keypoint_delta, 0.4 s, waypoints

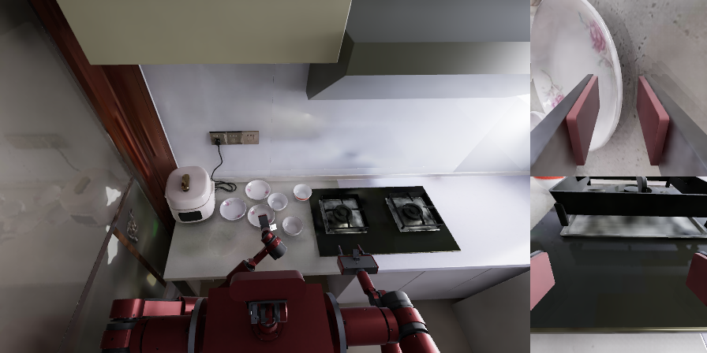R 431 1144 525, -2 40 92, 100 -2 3, 91. L 14 1166 655, -2 79 61, 23 60 -76, 25. Camera 1201, 1 75 66, 100 -1 0

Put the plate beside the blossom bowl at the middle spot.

R501502499500500500500500500 L501508507494483521506513482
